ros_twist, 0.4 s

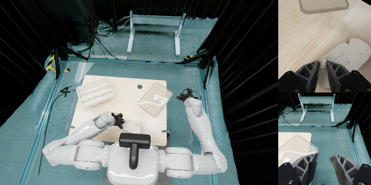R 486 -334 224, 71 0 -70, 0 -100 0, 29. L 293 121 51, 29 -45 -85, -77 -63 8, 11. Camera -27 -16 1273, 43 2 -90, 8 -100 1

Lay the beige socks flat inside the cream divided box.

right_twist: {linear: {x: 0.000, y: 0.000, z: 0.000}, angular: {x: 0.00, y: 0.00, z: 0.00}}
right_gripper: {position: 0.030}
left_twist: {linear: {x: 0.041, y: 0.018, z: 0.186}, angular: {x: 0.01, y: 0.02, z: 0.40}}
left_gripper: {position: 0.000}
